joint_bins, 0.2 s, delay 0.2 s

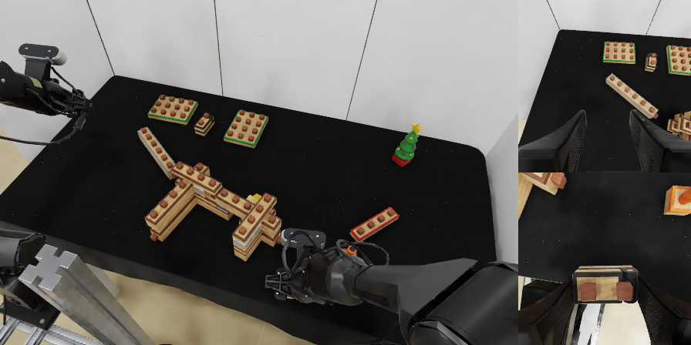R joints 54 78 -17 -30 25 66, 144 -191 59, 27 4 -96, 23 -97 3, 63. L joints 10 59 -45 -5 38 6, 288 352 255, 64 8 -76, 14 -99 1, 48. Camera -133 -193 736, 60 20 -77, 32 -95 0

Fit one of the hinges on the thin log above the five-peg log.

129 133 104 139 147 124 57 121 153 103 131 135 123 121
